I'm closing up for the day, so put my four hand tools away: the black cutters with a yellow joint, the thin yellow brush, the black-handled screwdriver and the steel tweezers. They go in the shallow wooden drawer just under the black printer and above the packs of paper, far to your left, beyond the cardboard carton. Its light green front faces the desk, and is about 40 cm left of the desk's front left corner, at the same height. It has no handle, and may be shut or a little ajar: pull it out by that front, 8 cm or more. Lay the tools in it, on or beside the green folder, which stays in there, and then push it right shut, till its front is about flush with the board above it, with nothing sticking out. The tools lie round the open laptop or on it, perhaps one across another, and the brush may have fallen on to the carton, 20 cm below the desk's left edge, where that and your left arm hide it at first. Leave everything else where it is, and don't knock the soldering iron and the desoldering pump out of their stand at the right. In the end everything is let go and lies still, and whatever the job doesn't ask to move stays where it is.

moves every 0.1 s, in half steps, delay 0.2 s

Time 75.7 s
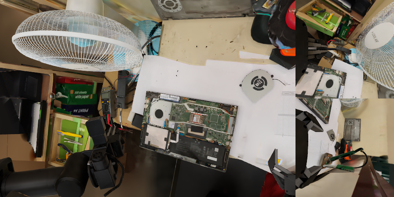C564 R515687231502528596600498499107e507624109 L372688233460582540591533524011e323601195

L424504495497468493490
L425506493497468493490
L423504489497470493490e528432594
L423502492498468492490
L423498496501466491490
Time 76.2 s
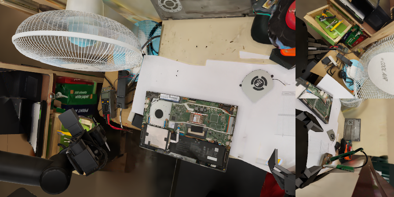C564 R515687231502528596600498499107e507624109 L354689233458587525582525551011e324583217

L424496502504466491490
L426498503507466490490
L426498506507466490490
L423498506507466490490
L421496510508466488490
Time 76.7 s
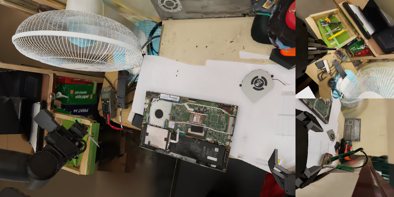C564 R515687231502528596600498499107e507624109 L336691232462591514565516574011e326568222

L421498507508464488490
L420498509508464491490
L421502507507464490490
L449500504503478495490e488494461
L456508504504482498490e484512460
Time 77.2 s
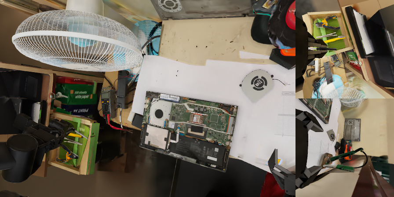C564 R515687231502528596600498499107e507624109 L318692233470595508540505592011e326558215

L467524499504480493490
L457522500502480497490
L474514499501486498490
L484516499501490498490
L491520496500492500490
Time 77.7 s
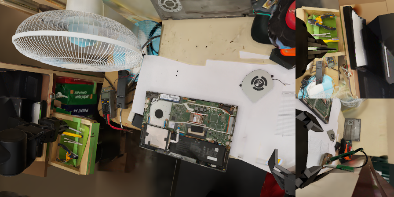C564 R515687231502528596600498499107e507624109 L308695234472596506524501597011e323561208

L489520495500492500490
L493516496500494500490e492522480
L492512494
L494514498500494500490
L492514497498494499490
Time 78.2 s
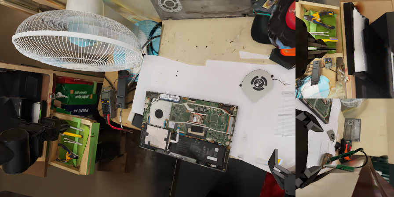C564 R515687231502528596600498499107e507624109 L306699234473596506519500598011e321566205

L493514496
L493508496e494514484
L497502493e495508482
L498500496
L498500496
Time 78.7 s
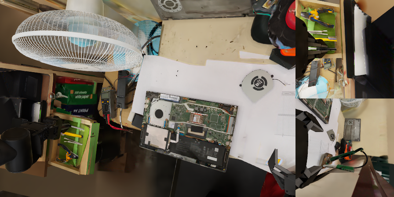C564 R515687231502528596600498499107e507624109 L305702234473596505517500599011e320569203

L499500494
L496500495
L498500496
hold
hold
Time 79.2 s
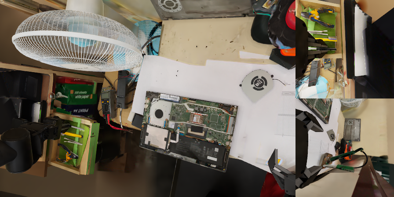C564 R515687231502528596600498499107e507624109 L305702234473596504516500599011e320569202

hold
L500500500500498500514
L500500500500498500512
L500500500500498500510
hold
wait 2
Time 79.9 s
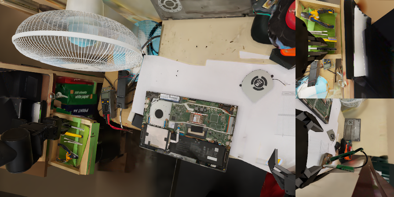C564 R515687231502528596600498499107e507624109 L305702234473596504516500599021e320569202

hold
L504472498
L507444497500502500500
L524446492500508500500
L547464484498512499500
L565488471495514497500e498492477
L563500470497514498500e496506481
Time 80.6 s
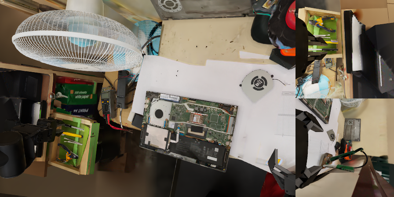C564 R515687231502528596600498499107e507624109 L308693232473596504518501598021e321562199

L569508469498512496500
L570508468495514497500
L568508464495514497500
L568510464495514497500
L568510464495514497500
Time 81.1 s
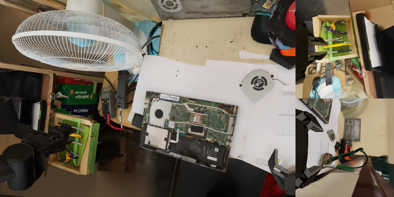C564 R515687231502528596600498499107e507624109 L324693226475597505530503595021e320563198

L568510464493514496500
L566516463493514496500
L562522465495516497500
L546542471495514497500
L528558476494512498500
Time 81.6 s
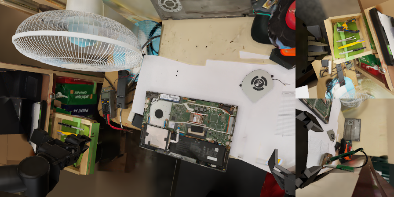C564 R515687231502528596600498499107e507624109 L340696218477597505542505590021e320570201

L503564488496508499500
L489566495496506499500
L466544501
L454522503
L446506509501502503500
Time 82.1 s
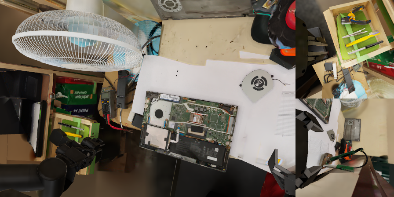C564 R515687231502528596600498499107e507624109 L344710215480598503550508586021e320582204

L446502512
L437500515503500509500
L421500517505498518500
L421500517505500518500
L422502512505502518500
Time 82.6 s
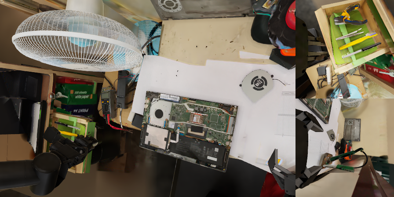C564 R515687231502528596600498499107e507624109 L331712216476597503550510586021e320580204

L422502512502500518500
L423502511502500518500
L423502514502500518500
L422500512505500518500
L449500507502500511500
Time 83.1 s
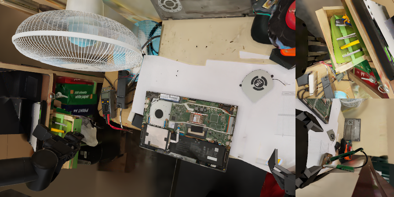C564 R515687231502528596600498499107e507624109 L313713219462592505548515586021e320581204

L456500504501500510500
L455502506501500510500
L451498508502502511500
L468498505502502508500
L474500502501500506500
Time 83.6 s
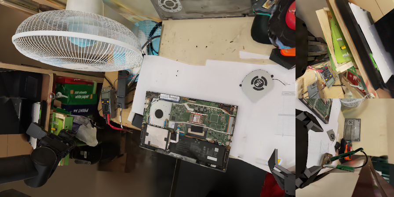C564 R515687231502528596600498499107e507624109 L300713221454588507547518587021e320583204

L474500502501500506500
L472498503500500507500
L474498502500500507500
L479498503
L480498501501500506500
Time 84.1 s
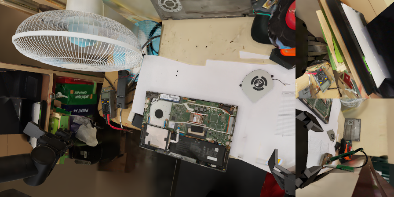C564 R515687231502528596600498499107e507624109 L295713222449586508546519587021e320585204

L480498501
L480500501
L484500502501500503500
L490498501
L496498499
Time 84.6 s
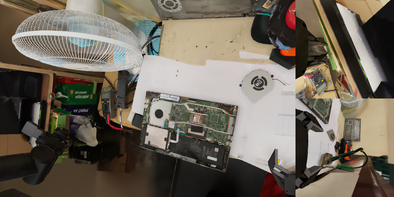C564 R515687231502528596600498499107e507624109 L291713223447585508545520587021e320585204

L496498499
L496498499
L496498499
L496498499
L496498499
L496498499
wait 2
L522488496502500501540
L549478492502500501540
L558462489498500499540
L560452490498502496540
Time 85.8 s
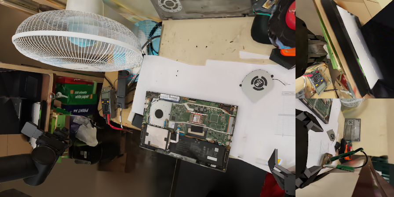C564 R515687231502528596600498499107e507624109 L293711223445583509545520587040e320584204

L545438494499502497540
L542436495499500497533
L527462499499500497518
L519492503501500496507
L513504502
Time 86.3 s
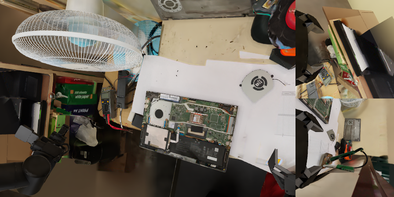C564 R515687231502528596600498499107e507624109 L302697221445583508545521587102e319574203

L511504502
L511502502
L511502502
L508502503
L505502503
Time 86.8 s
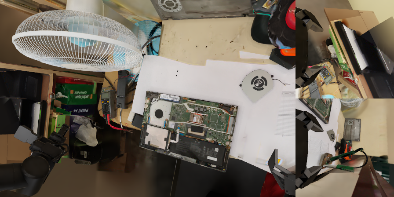C564 R515687231502528596600498499107e507624109 L303697220446584508545521587107e319573202

hold
hold
hold
hold
hold
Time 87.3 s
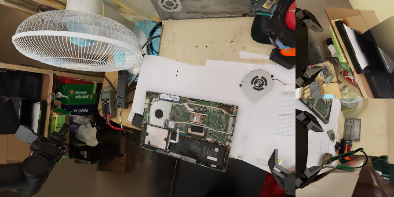C564 R515687231502528596600498499107e507624109 L304697221446584508545521587107e319573202

hold
hold
hold
hold
hold
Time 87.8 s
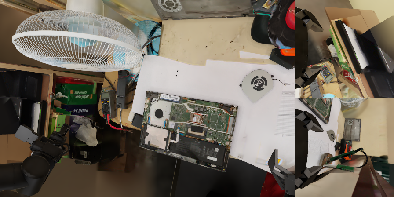C564 R515687231502528596600498499107e507624109 L304697221446584508545520587107e319573202

hold
hold
hold
hold
hold
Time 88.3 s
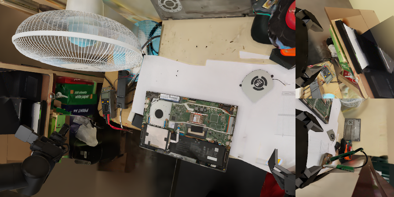C564 R515687231502528596600498499107e507624109 L304697221446584508545520587107e319573202

done
